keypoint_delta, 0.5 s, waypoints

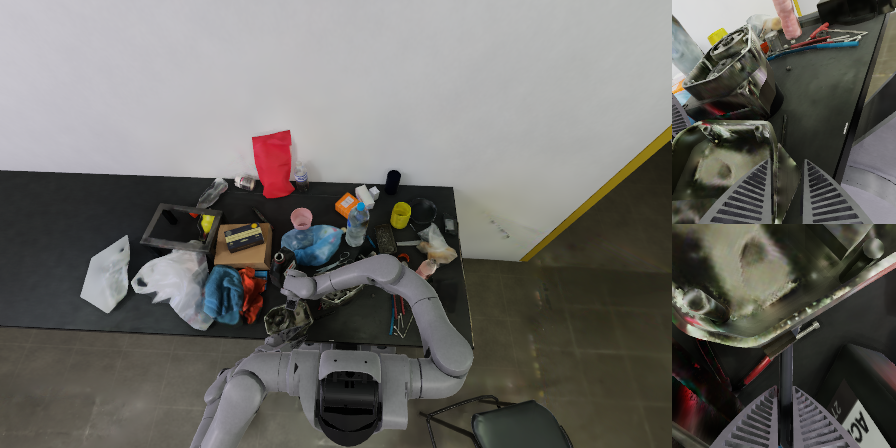R -147 1449 509, -1 94 33, -96 -10 26, 11. L -138 1449 311, 59 58 56, 38 41 -83, 29. Camera 1524, 0 88 48, 100 0 0

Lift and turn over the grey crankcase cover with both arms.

R503483517487502491495504483 L497466514508473519526502472
